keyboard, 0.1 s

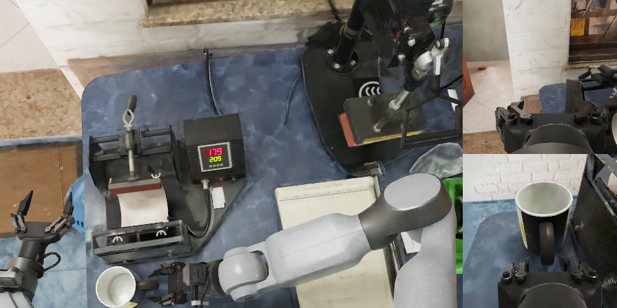R -190 1144 82, -70 71 -5, -6 0 100, 49. L -409 1012 278, 4 28 96, 100 -1 -4, 89. Camera 1172, 0 94 35, 100 0 0

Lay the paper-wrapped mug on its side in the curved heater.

R> x40
